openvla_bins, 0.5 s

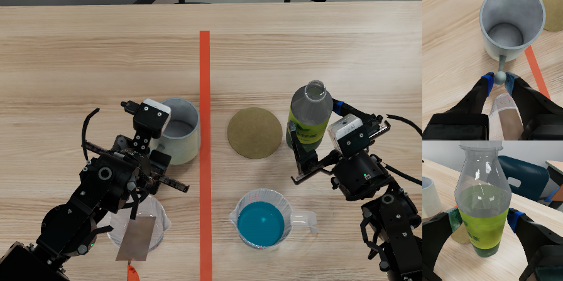R 154 -42 827, -47 -74 48, 86 -50 7, 63. L -98 27 846, 13 -11 99, 92 39 -8, 16. Camera 901, 0 -35 -94

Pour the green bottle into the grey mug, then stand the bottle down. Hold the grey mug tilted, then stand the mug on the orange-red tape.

62 97 137 155 180 119 61 105 92 98 97 118 200 0
